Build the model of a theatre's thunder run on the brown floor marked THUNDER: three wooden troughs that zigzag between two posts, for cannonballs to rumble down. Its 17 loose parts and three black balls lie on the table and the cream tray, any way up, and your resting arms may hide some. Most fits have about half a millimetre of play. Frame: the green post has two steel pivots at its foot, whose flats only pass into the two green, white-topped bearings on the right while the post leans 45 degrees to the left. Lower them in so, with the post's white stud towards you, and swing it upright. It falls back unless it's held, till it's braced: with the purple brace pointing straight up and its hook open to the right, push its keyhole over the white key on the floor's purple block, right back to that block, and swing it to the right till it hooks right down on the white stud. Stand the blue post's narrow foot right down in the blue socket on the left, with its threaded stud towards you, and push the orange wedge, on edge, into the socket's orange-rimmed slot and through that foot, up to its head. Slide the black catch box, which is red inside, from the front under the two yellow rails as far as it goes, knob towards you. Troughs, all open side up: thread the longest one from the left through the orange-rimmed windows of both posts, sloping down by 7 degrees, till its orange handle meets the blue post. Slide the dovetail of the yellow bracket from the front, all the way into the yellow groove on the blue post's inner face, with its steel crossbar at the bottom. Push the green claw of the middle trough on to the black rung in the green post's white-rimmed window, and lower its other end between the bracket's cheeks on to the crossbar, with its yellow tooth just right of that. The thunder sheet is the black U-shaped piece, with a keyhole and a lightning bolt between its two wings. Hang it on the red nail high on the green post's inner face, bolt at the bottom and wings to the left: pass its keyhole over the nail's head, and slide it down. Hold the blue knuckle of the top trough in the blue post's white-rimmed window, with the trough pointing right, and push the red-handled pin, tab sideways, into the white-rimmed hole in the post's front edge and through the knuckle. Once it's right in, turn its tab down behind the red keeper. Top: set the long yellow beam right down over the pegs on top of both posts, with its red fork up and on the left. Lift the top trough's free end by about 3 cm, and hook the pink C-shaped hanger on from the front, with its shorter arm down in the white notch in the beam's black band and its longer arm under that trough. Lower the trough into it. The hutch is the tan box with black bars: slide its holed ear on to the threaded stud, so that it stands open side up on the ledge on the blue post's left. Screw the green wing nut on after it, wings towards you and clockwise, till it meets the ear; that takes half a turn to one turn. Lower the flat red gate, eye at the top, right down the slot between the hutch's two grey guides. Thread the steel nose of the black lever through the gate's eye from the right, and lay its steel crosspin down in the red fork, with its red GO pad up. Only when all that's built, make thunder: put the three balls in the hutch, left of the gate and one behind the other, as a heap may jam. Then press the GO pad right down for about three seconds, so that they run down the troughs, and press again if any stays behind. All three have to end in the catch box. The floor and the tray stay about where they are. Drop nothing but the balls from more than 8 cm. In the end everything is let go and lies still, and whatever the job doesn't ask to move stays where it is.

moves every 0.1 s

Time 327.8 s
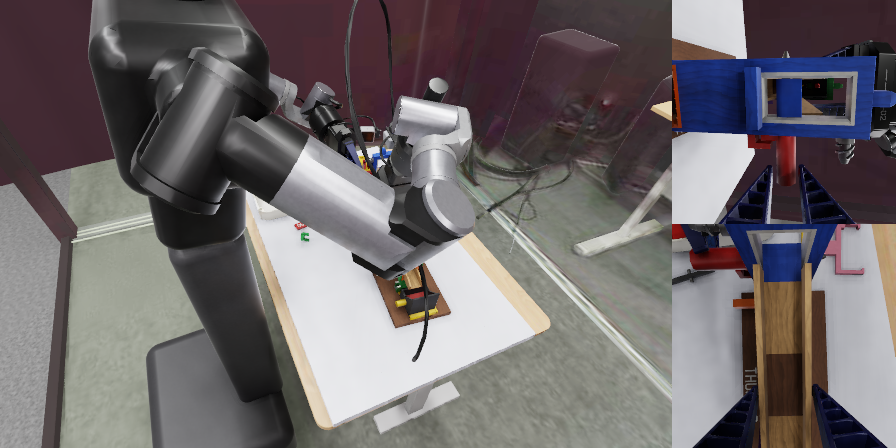C546 R535658425489590541597500525042e526591336 L517656444548515413506401486021e437606490

hold
hold
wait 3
R500495497 L498500504500500500513
R501490495 L497499506500500500513
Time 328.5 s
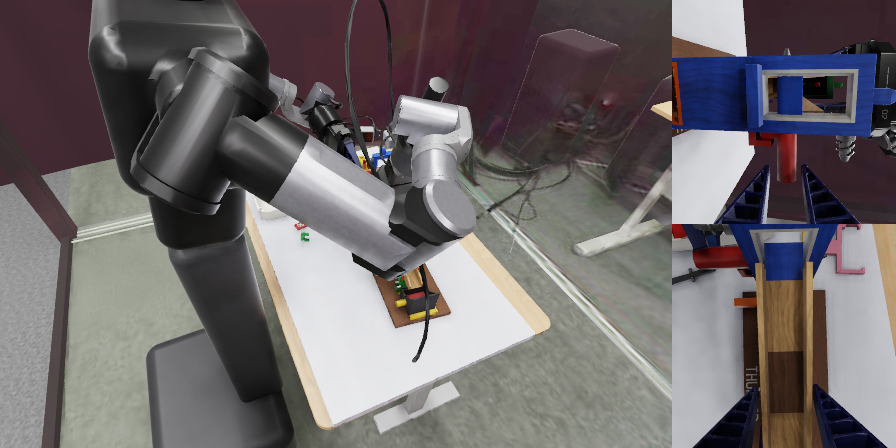C546 R535657424489591541597501525042e526590335 L516656445548515413506401486029e437606490

R502484493 L494498513500499500509
R503480493 L491497518
R503481494 L492497521502499503500
R503484495 L495496520503498506500
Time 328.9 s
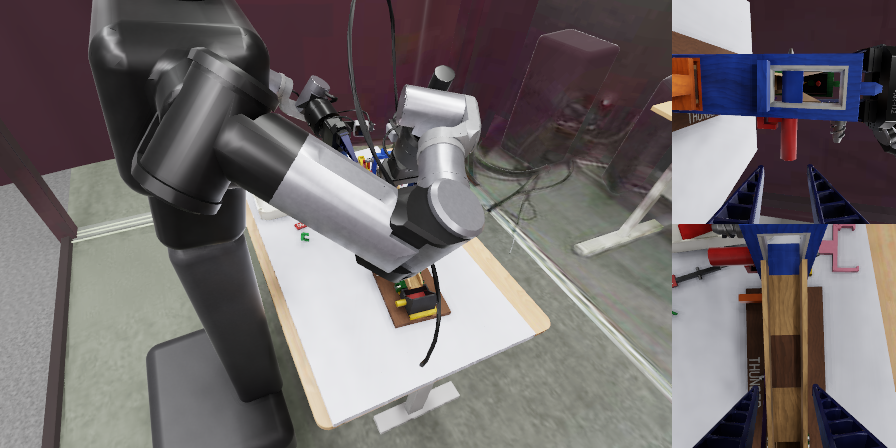C546 R536651421489591541597501525042e527587333 L513655452548518414510402484034e435603493

R502491497 L500497516505497510500
R501496500 L504499513507496513500
L506499511508495514500
L506500510508495515500
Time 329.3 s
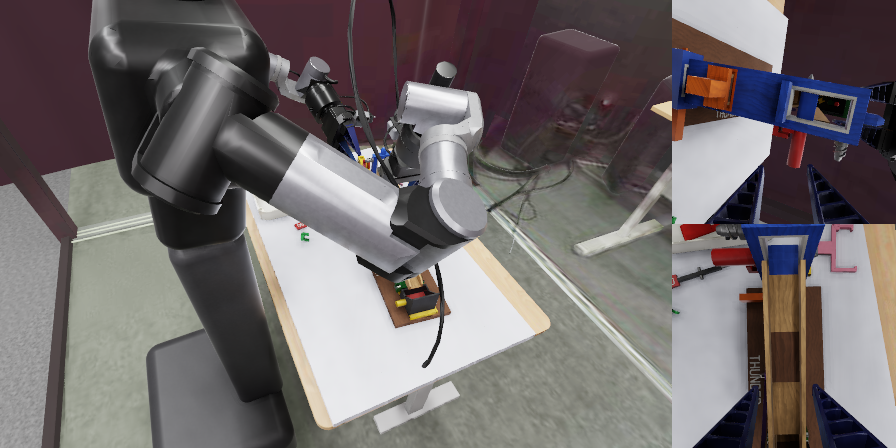C546 R536650421489591541597501525042e528587332 L515655459549537421531408476034e430596500

L506502510508494515500
L509502511508494514500
L508503512508494513500
L509504513508493513500
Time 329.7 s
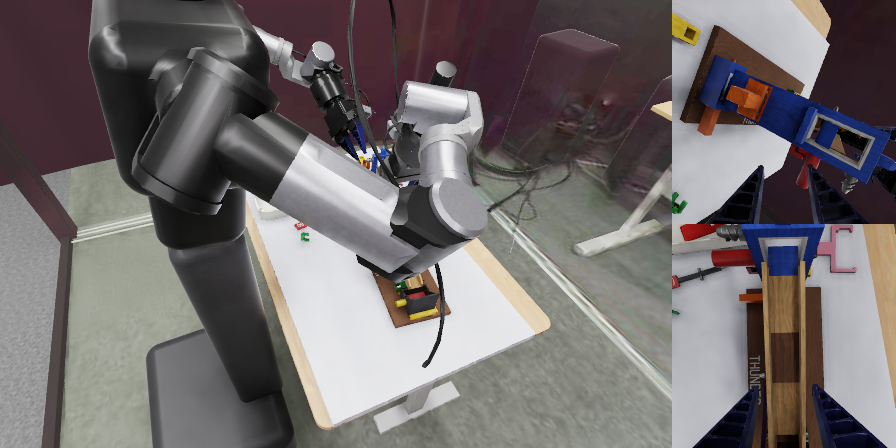C546 R536649421489590541597500525042e528587332 L518657464547556432553420471034e431587505

L508506513509492513500
L508507513509492513500
L508508513509491513500
L509509514509491512500
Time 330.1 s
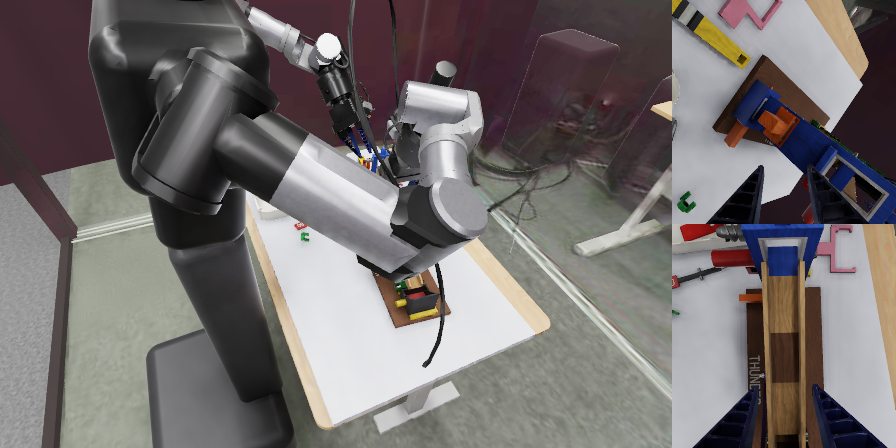C546 R536649421489590541597500525042e528587332 L522661471543573447572437471034e435580508

L508509514509491511500
L508511514509490511500
L507512514509490511500
L507513513509489511500
